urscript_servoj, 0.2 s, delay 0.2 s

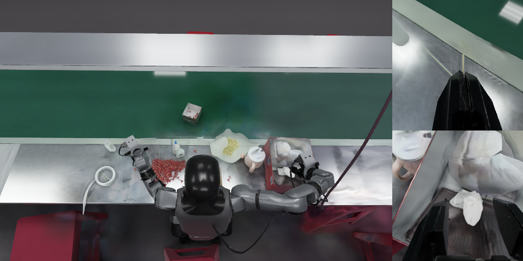R joints -60 -122 100 23 88 -4 64, 178 -418 174, 57 22 -79, 35 -93 -1, 44. L joints -29 22 37 -11 -14 79 16, 312 364 38, 59 46 -67, 59 -81 -3, 1. Camera -183 35 1167, 47 0 -88, 2 -100 1
servoj([-1.0431, -2.1379, 1.7447, 0.4030, 1.5378, -0.0757, 1.1193]) # right
rq_move(113) # right
servoj([-0.5114, 0.3868, 0.6529, -0.1940, -0.2528, 1.3733, 0.2850]) # left
rq_move(253) # left

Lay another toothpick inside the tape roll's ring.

rq_move(111) # right
servoj([-0.0073, 0.7923, 0.8954, -0.1262, -0.4329, 1.1707, -0.3262]) # left
rq_move(255) # left
